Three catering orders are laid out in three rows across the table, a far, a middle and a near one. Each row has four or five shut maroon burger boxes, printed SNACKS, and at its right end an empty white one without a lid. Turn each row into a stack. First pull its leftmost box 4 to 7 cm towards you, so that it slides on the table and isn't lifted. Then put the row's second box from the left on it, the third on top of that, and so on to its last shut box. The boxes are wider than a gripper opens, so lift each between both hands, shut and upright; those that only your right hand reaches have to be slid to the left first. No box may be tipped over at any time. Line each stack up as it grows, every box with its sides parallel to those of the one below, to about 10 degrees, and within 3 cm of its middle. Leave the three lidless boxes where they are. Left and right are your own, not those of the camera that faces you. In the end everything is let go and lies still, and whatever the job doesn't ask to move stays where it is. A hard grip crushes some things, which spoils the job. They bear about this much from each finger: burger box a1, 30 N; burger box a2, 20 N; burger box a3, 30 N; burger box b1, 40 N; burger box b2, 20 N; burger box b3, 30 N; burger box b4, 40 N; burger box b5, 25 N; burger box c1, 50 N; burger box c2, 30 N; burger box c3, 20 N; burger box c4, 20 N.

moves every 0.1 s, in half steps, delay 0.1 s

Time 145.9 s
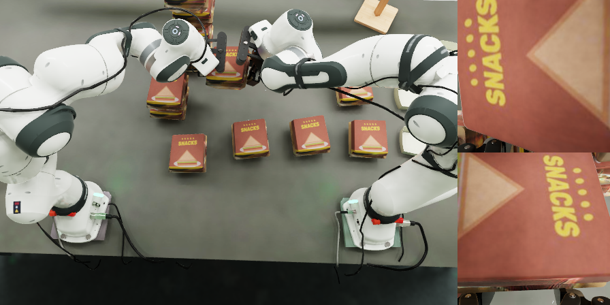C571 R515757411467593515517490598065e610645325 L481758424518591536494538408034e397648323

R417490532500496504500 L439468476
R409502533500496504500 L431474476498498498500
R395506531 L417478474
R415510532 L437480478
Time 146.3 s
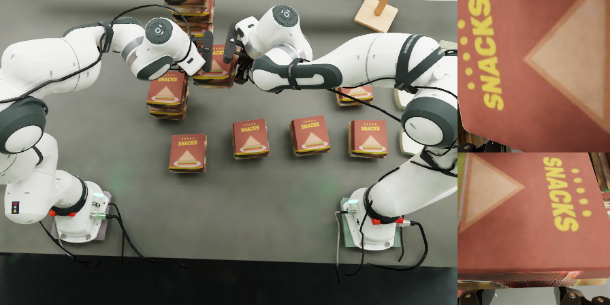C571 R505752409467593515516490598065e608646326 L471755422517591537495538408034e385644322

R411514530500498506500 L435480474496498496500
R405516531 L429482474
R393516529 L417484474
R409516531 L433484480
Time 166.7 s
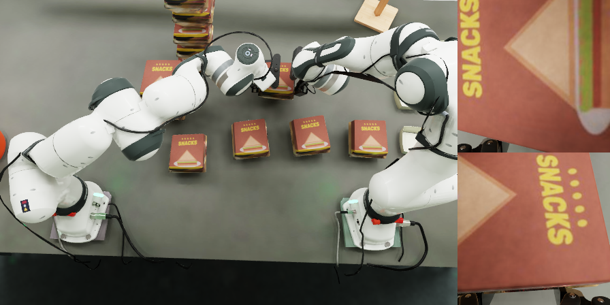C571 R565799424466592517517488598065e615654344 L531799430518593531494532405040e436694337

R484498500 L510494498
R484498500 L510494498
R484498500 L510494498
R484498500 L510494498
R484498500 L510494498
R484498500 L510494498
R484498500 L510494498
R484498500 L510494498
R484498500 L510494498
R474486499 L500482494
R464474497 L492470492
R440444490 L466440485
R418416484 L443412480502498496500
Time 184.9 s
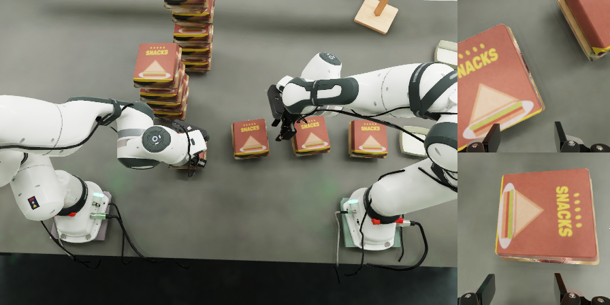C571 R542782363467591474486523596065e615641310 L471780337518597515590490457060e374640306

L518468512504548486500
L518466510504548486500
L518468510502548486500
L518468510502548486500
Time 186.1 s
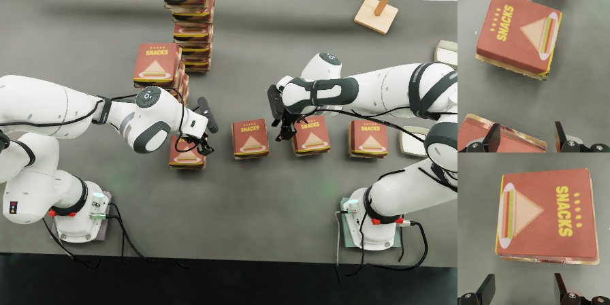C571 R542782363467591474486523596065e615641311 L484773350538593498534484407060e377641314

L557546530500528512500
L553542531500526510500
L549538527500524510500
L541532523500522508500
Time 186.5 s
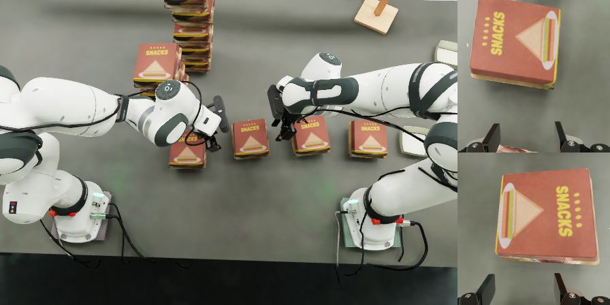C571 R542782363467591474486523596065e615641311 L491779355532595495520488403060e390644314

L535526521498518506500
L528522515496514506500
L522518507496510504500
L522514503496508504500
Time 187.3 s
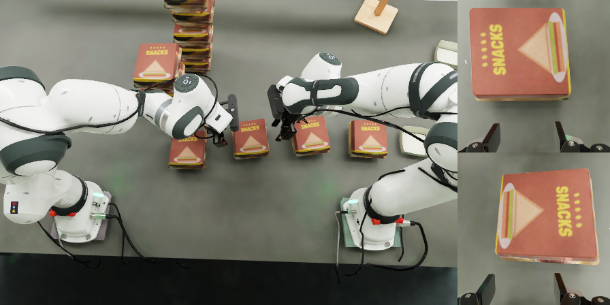C571 R542782363467591474486523596065e615641311 L497783361527596494507492401060e401648315

L516512498494504502500
L512510494494502502500
L510508490494500502500
L508506488494500500500
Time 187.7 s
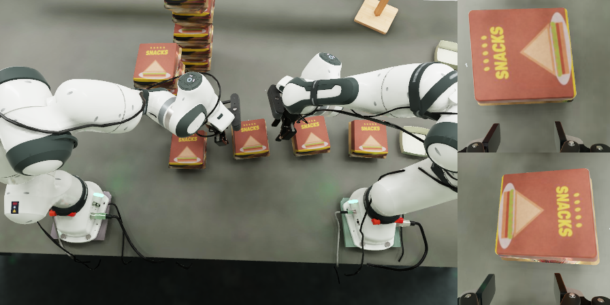C571 R542782363467591474486523596065e615641311 L498785362526596494504492400060e403649316

L506504488494500500500
L506504492
L504504496
hold
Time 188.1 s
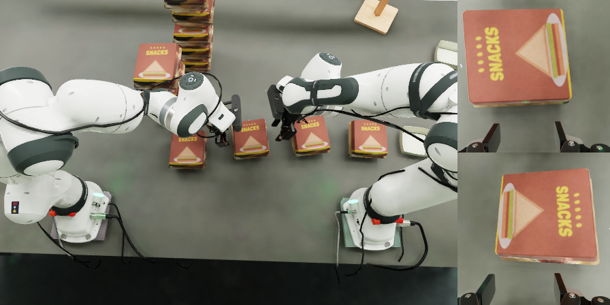C571 R542782363467591474486523596065e615641311 L498785361526596492504490401060e403650316

hold
hold
hold
hold
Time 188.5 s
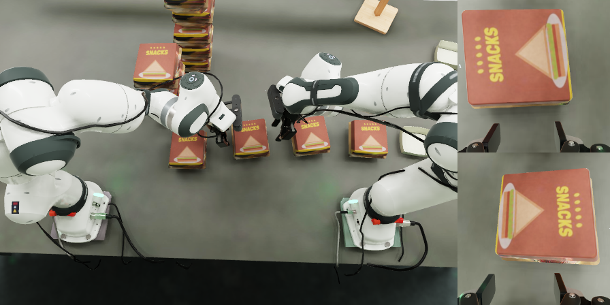C571 R542782363467591474486523596065e615641311 L499785361526596491504490401060e404650316

hold
R498518500498498500495 L498514500
R496536500494498500495 L498528500
R492564500490496502489 L498554502
R488586502488494504493 L498574504
R486592508490492506494 L500578508
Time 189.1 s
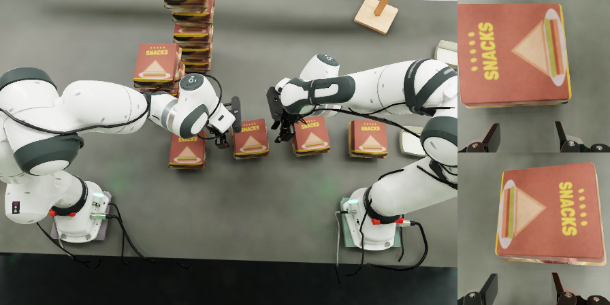C571 R542786362468590471486526596057e614642315 L498789360526596489504488401060e406651316

R482600510492494506500 L504584510
R476602511494496506500 L510586512
R470586509498498506500 L520572513
R464568507500498506500 L528558513
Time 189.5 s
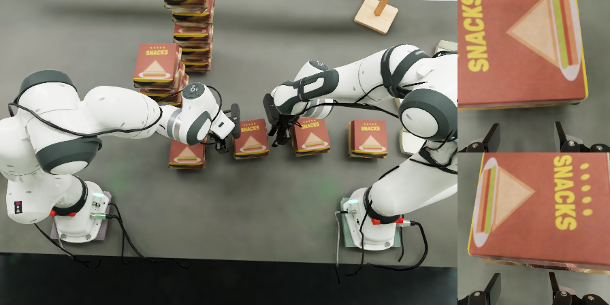C571 R541800362468588465484531594053e608648330 L498801359526596489504488401060e413656318

R462540505502498506500 L534534515
R460516503504498506500 L538516513
R468500503506498506500 L530504513
R478494501506500506500 L520500509
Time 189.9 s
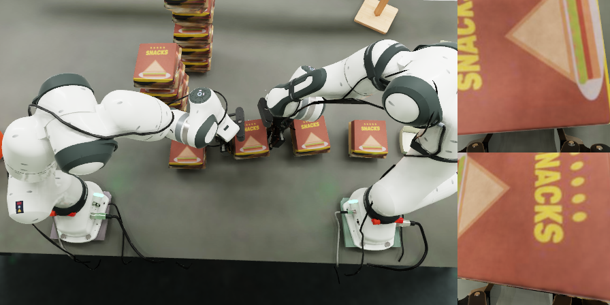C571 R537808362468587463483533593053e605653339 L502807360526596490503488401060e419661319

R486490500504500504500 L510496506
R486488500504500504500 L508492506
R486468500504500504500 L508472506
R486450500504500504500 L508454506
R488438498504500504500 L506442506
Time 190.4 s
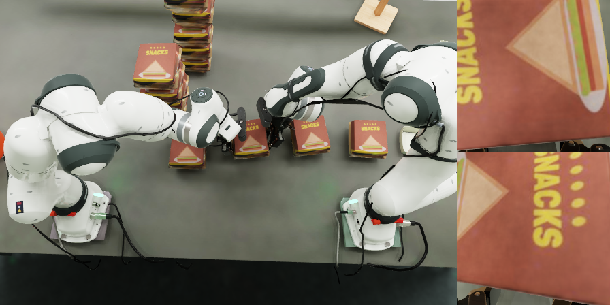C571 R536808363468587464483532593053e604653339 L503808361526596490503489401060e420662319

R490428496 L506434502
R492436494 L508440500
R492448492 L508452496
R494460488 L508464494
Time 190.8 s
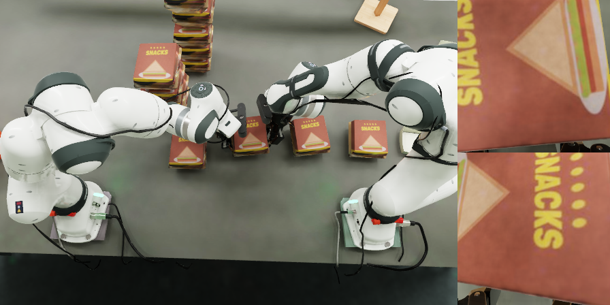C571 R536803364467587464483532593053e605652336 L503803362526596489503488401060e418660319

R494466488 L508472494
R492470488 L508476494
R492470488 L508476496
R492470490 L506480496
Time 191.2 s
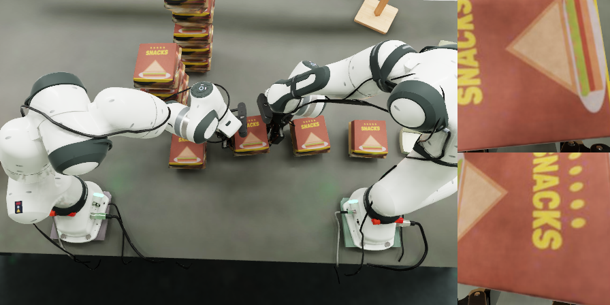C571 R536802363467587464483532593053e606651335 L503801361525596490503489401060e417659318

R490472492 L506486500
R490474492 L504488500
R490476494 L504490502
R490476494 L504490502
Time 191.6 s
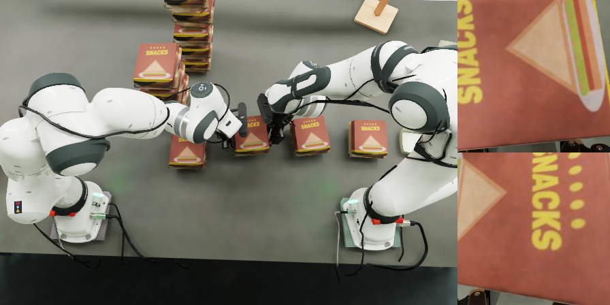C571 R536801363467587464483532593053e606650334 L504800361526596490503489401060e416658318

R490476494 L504490502
R490476494 L504490502
R490476494 L504490502
R490476494 L504490502
R490476494 L504490502
R490476494 L504490502
R490476494 L504490502
R490476494 L504490502
R492478494 L506490500
R492482494 L506492500
R492484494 L506492502
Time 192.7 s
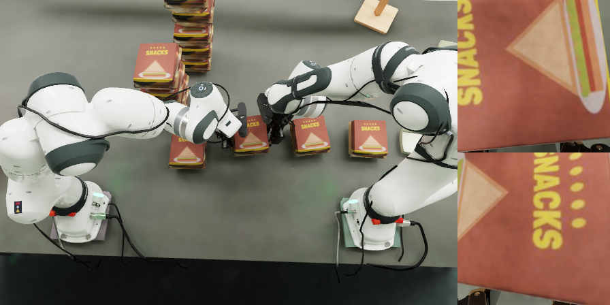C571 R536800363467587464483531593053e606650333 L503800361525596490503489401060e416658318

R492486494 L506492502
R492486496 L506492502
R492486496 L506492502
R492486496 L506492502
R492486496 L506492504
R492486496 L506492504
R492486496 L506492504
R492486496 L506492502
R492486496 L506492502
R486472490 L500480498
R482458484502502502500 L494466494502500502500
R467424469502506502500 L480430483500504504500
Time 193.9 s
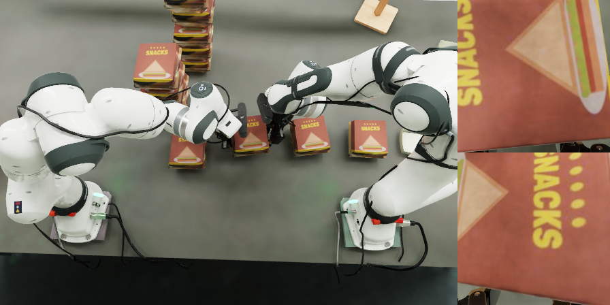C571 R535800363467587464483531593053e607649332 L503800361525596490503489401060e415657318

R457392455502508502500 L467398471498506508500
R438372446504510502500 L451378461496508508500
R426364442506512502500 L439368458496510506500
R413392450506510504500 L425396464496508502500
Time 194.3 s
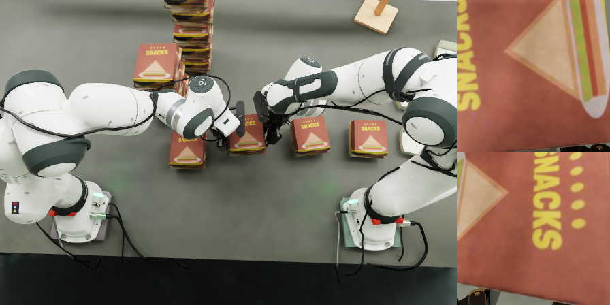C571 R530788358466587465486533594053e609645324 L497788358518598489500489401060e406651316

R401424461504508504500 L417428472
R399454471502506506500 L415458480498502500500
R391478481500504506500 L410482488
R388494491500504506500 L406492495500500502500
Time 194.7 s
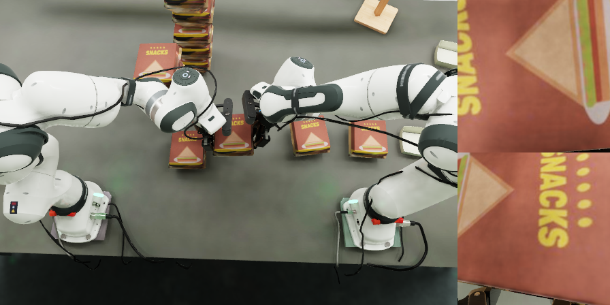C571 R519776352466588469491530595053e610642313 L485777353516598486496486401060e389644316

R382508495 L402496497
R402516501 L422496500
R398520505 L420496502
R394520507 L416494504502498498500
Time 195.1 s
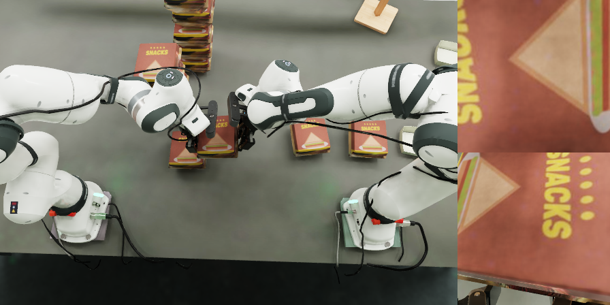C571 R506774349464588470492529595053e607644316 L472777351513598485495485401060e379641316

R384518507498500502500 L406496505
R400516507 L422494504
R398524507 L420500504
R396534511 L420506506502498496500
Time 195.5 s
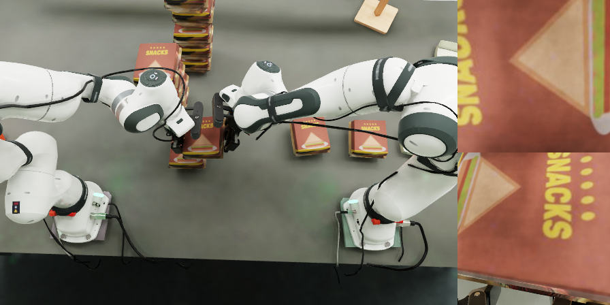C571 R494775348465588469493530595053e601647322 L460778351511598484494485401060e369640317

R400538513500502504500 L422512508
R410552516 L432526512
R423564520 L446536515504500494500
R443560522 L466534515504500494500
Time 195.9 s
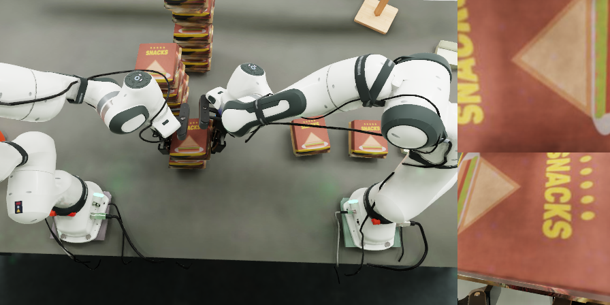C571 R483778348464588469493531595053e595652328 L449781351511598484495484401060e362640317

R459552519 L480530515
R477538519 L486518512
R490524516 L488510512
R522510515 L468500513
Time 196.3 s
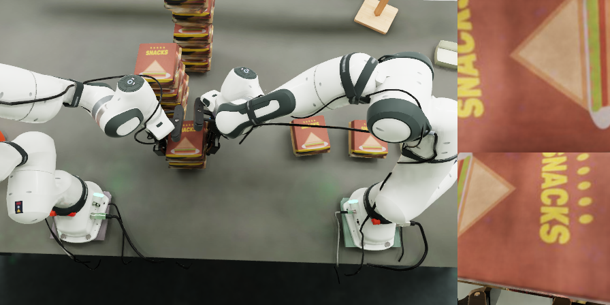C571 R479783349464587468494532595053e591656332 L445784351512598485495485401060e361640317

R552502515 L446490513
R554502515 L448488511
R578492514504498502487 L450464503
R594480511504498502487 L454442493
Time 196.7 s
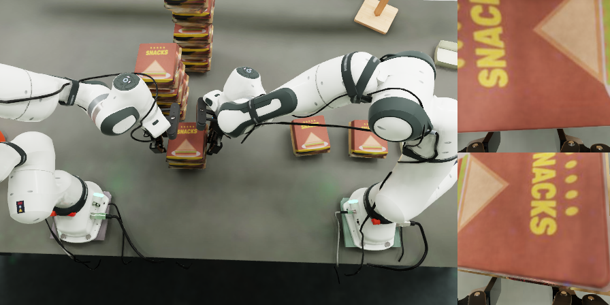C571 R482784349464587468494532594053e592655332 L441784354512598486496487401060e358641316

R610472509504496502487 L456426491
R622474509504494502500 L466412491
R630478512502494502500 L474404491
R630484514502494500500 L482400490
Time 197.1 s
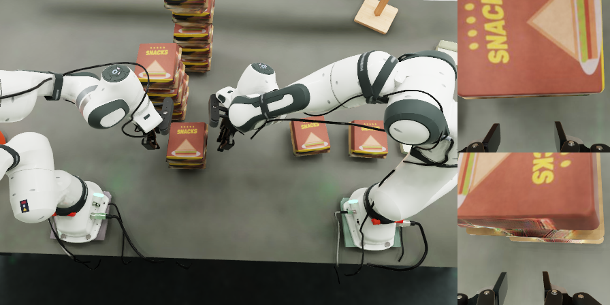C571 R493781351463587467493533594040e599650328 L438774354513598485494486401060e346642311

R600492511 L486426494
R596496511502494502500 L504444498500498498500
R598500511500494502500 L518458498
R608502515500492502500 L532462497498498500500
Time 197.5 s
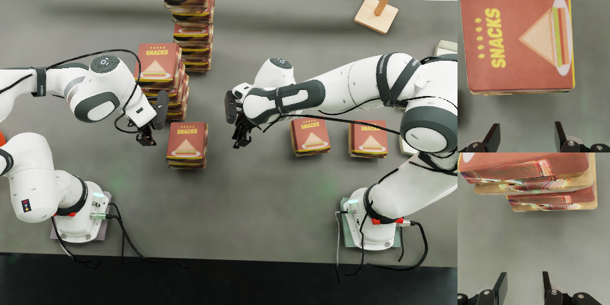C571 R507779352465587466492533594040e605646323 L438763353516598485494486401060e335645306

R594502515500494502500 L530472493
R597500517502494502500 L552482487494496498500
R601498517500494504500 L570494484492496496500
R609498517500494504500 L588502484490496494500
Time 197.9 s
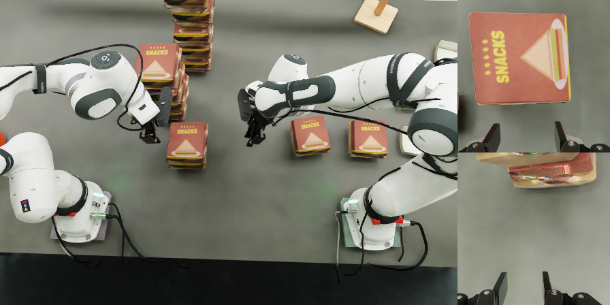C571 R518780354466587464489535593040e609644320 L443757352518597485494486401060e336645307

R592498515502494504500 L576508490492496496500
R594498515502496504500 L582514494494496498500
R596498511502494504500 L588516496494494496500
R606498511500494504500 L598514495492494494500
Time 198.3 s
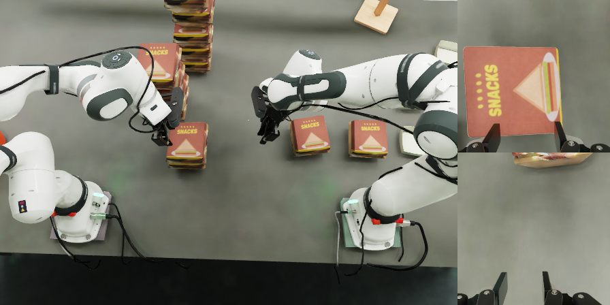C571 R530780357467586462487536592040e612643317 L454756349522596482495483402060e342643310

R590498512502494504500 L580514498494496496500
R594498511502494504500 L582514500494498496500
R600498511502494502500 L588514500494498494500
R612498511502494502500 L596514497494498492500
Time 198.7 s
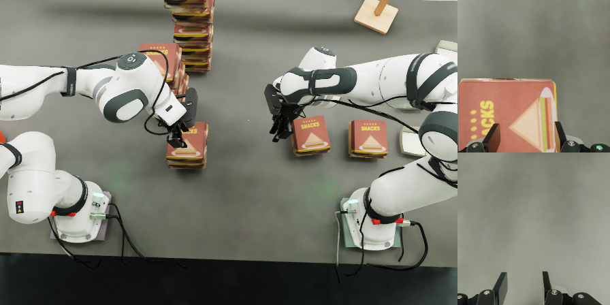C571 R541780359467585460486538592040e615642315 L466756347526595480497480402060e352641313

R598498509504494500500 L578516502496500494500
R602500509504492500500 L580520506496500494500
R604500507504492500500 L586522510498498494500
R614500509502490500500 L594524509498498494500
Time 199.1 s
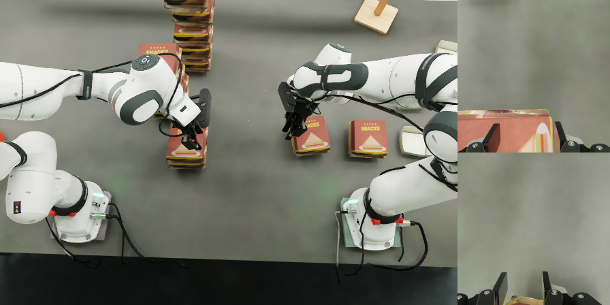C571 R553780361468585459485539591040e617641313 L478756346530593478498478403060e362640315

R598500507502492502500 L578524510
R600500507502492502500 L580534516
R602500507502492502500 L585540524502498500500
R612500507502490500500 L593546529
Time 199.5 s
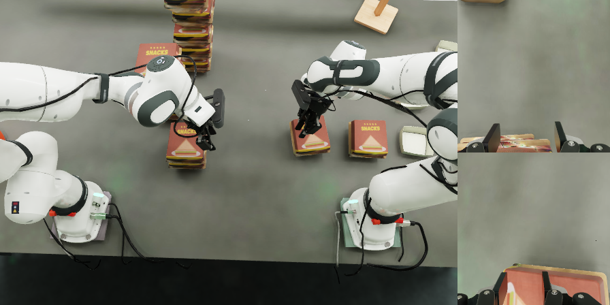C571 R566781363468585457484540590040e620640312 L489757345532592478499477403060e373640315

R594500503504492502500 L579544526
R594498503504492502500 L581548528504500502500
R598498501502492502500 L585550530506500502500
R610498503502492502500 L593552531506498502500
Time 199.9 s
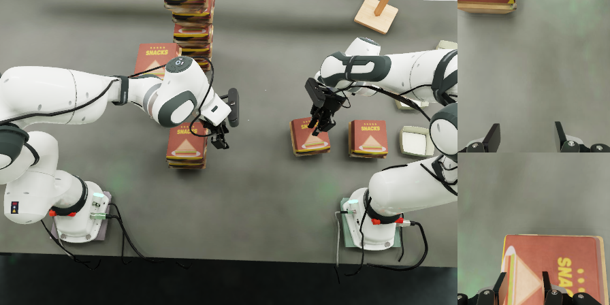C571 R578781365470584456482540590040e622640312 L500761348532592480500478402060e385643315

R592498501502492502500 L579548528
R584500500502492502500 L581552530506498502500
R578500498502492502500 L585554532506498502500
R578500498502492502500 L593556533506496502500
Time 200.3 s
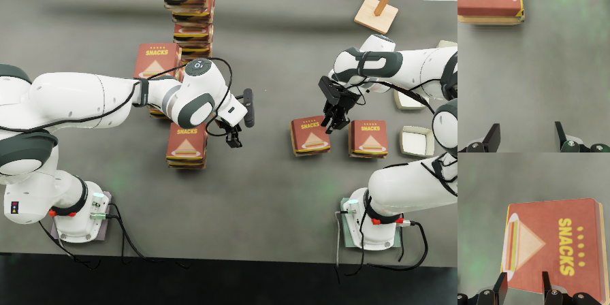C571 R590781366470584455482541589040e624640312 L511765351531593483500482402060e397647315

R566500496502492502500 L577550528
R550500497504494504500 L581554528502494504500
R538500495504494504500 L583556530502494504500
R532500493504492502500 L591558534502494504500
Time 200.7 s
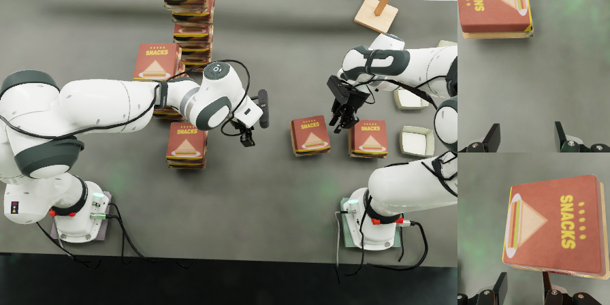C571 R597781367471584455481542589040e625640312 L522769354531594486501485401060e408652315

R528500491502492502500 L573552528500494504500
R524498491502492502500 L575556530500494504500
R522498493502494504500 L577558532500494504500
R522498493502494504500 L585560534500496504500
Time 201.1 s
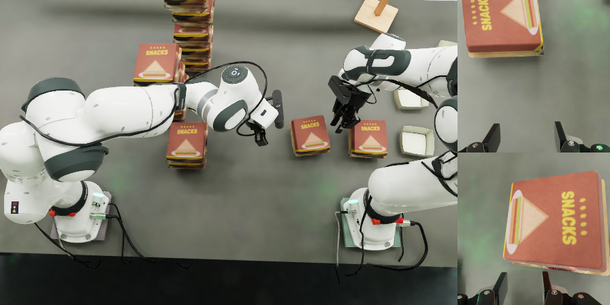C571 R598781367471584454481542589040e625640312 L533773357531595490503488401060e417659315

R522498495504494504500 L569554530500496506500
R518498496 L567556530500496506500
R512498494 L559554528500496506500
R506498492 L553552529500496506500
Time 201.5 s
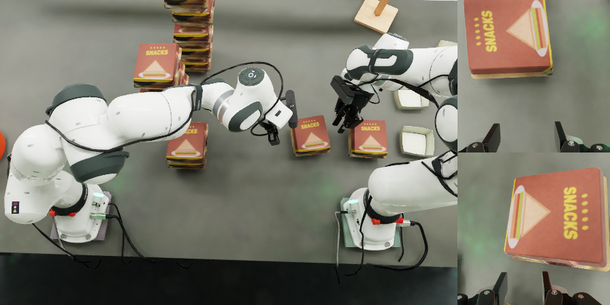C571 R600781367471584454478541589040e626640312 L544777359531595492505490401060e426667316

R502500494 L545548529500498506500
L537546527500498506500
L527544527500498506500
L521540523500498506500
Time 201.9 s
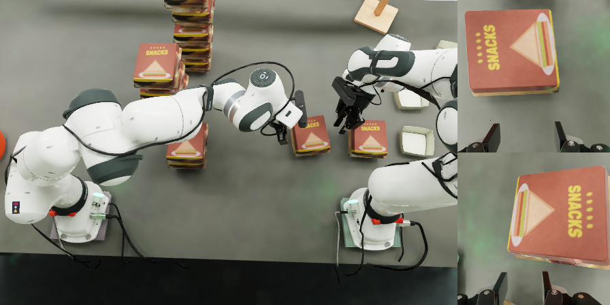C571 R601781366471584455477540589040e626640311 L552780361531595493505491401060e431674317

L517540522500498506500
L513538520500498506500
L513538520500498506500
L511538522500498506500
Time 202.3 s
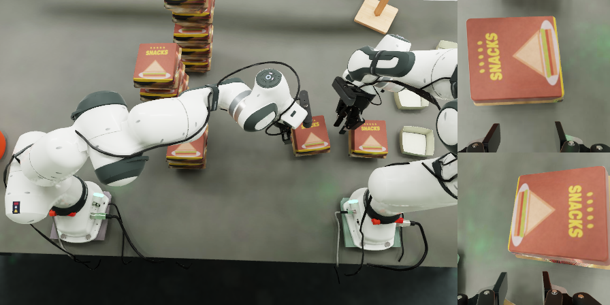C571 R601781366471584455477540589040e626640310 L555781362531595494506492401060e433677317

L507538520500498506500
L501536520500498506500
L496534518498498506500
L492532516498498506500
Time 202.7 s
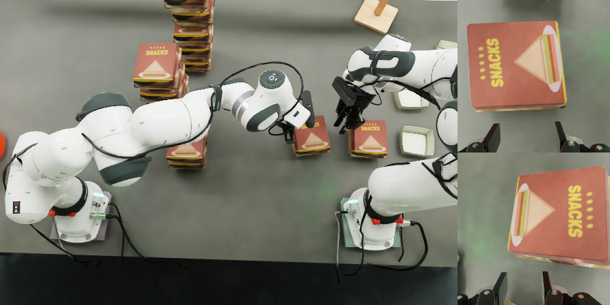C571 R601781366471584455477540589040e626640310 L557782363531595494506492400060e435680318

L490532516498498506500
L490532514498498506500
L492528514
L498520508
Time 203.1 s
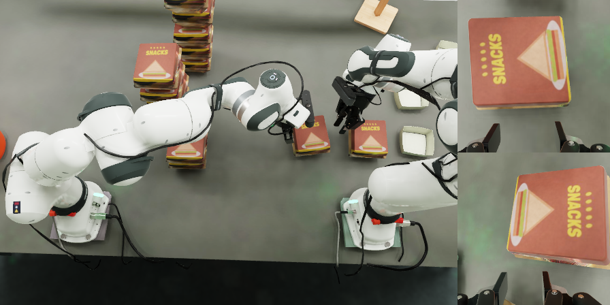C571 R601781366471585455477539589040e626640310 L556784364529596494507492401060e435681319

L502510502
hold
L502496496
L498494496
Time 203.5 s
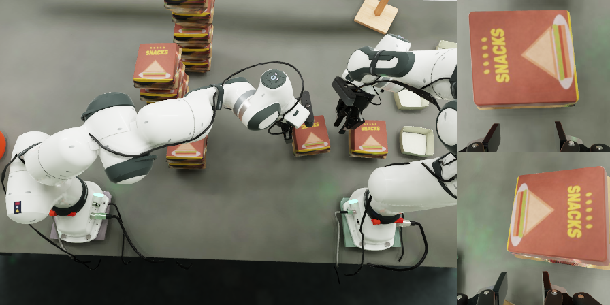C571 R600781366471585455477539589040e626640310 L557786365528596494507492401060e436683320

L496496498
L496498500
L496498500
L496498500
L496498498
L496498498
L496498500
L496498500
L496498500
L496498500
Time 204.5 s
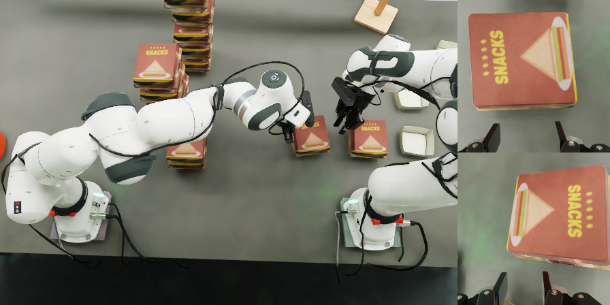C571 R600781366471584455477540589040e626640311 L557786365528596494507491401060e436683320

L496498500
L496498500
R496516502 L494514500
R494534502 L494530500
R490562502 L494554502
R488584500 L500574502
R484590498 L506580504
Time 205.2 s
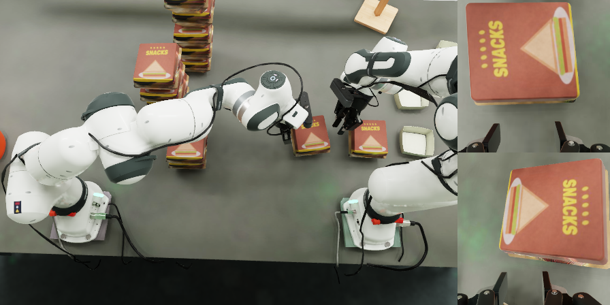C571 R600786367472585456478539589040e626641315 L555789365526596494508491401060e436683320

R480594497 L516592506
R476596499496500506500 L522596505
R470578501498500506500 L534584507500502494500
R464562505498500506500 L546568509500502492500
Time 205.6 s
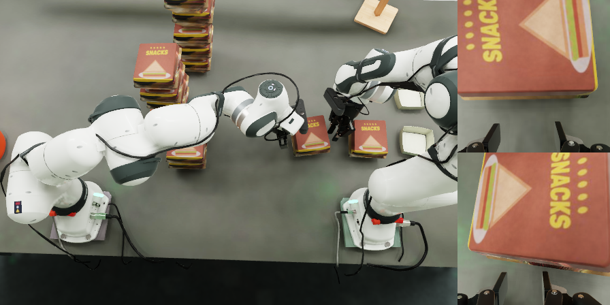C571 R599800366474585455479540589040e625644328 L553801364525597494509492401060e438688320

R458536507500500508500 L558542510500502492500
R458514509500500508500 L564524510500502490500
R468500509502500508500 L556514508498502492500
R478494509502500506500 L544512505498500494500
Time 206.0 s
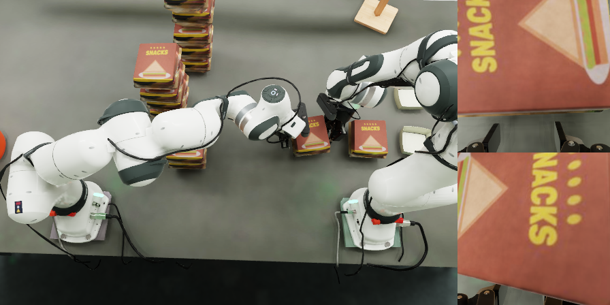C571 R595807365474585454478542588040e624648336 L557806365526597495508493401060e441694321

R484490508502502506500 L532510503496500494500
R488488506502502506500 L526508503
R488470506502502506500 L522490501
R488450506502502506500 L520470499
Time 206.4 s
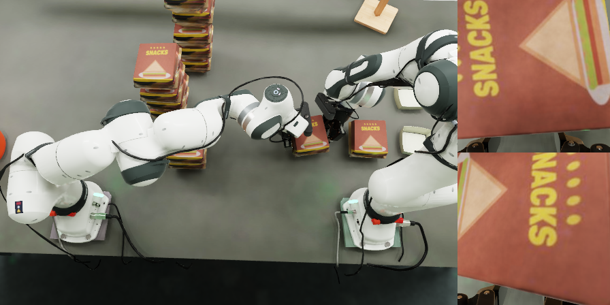C571 R594807366474585454477541588040e623648336 L559806366526596495507493400060e441696322

R488440506 L520462499
R490430504 L518454498
R492436502 L518464498
R494448500 L518478498
